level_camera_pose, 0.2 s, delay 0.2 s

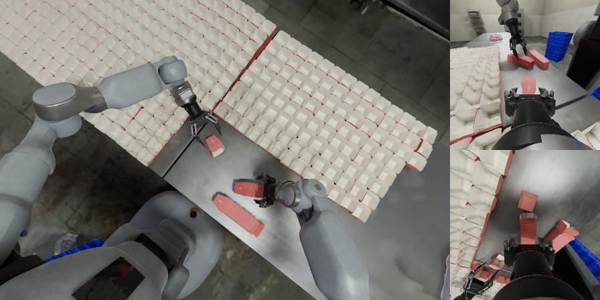R 116 922 -10, -34 94 4, -11 1 -99, 75. L -51 931 181, 47 55 -69, -83 0 -56, 77. Camera 975, 0 99 15, 100 0 0
R529731248466594504489501401075 L487733295547555431417500444077

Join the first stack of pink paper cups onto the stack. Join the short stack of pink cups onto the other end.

R527737247466594503490500401076 L491737289546555430417500445076
